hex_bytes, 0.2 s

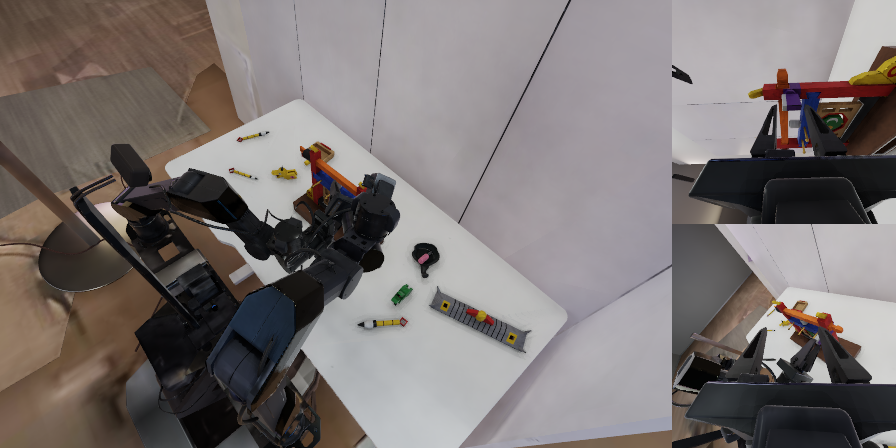R 27 569 475, -12 24 96, 86 51 -2, 70. L 21 692 514, 70 0 72, -2 100 2, 39. Camera 900, 0 82 57, 100 0 0

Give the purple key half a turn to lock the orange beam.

8008008008008008004657E981086180781681096A
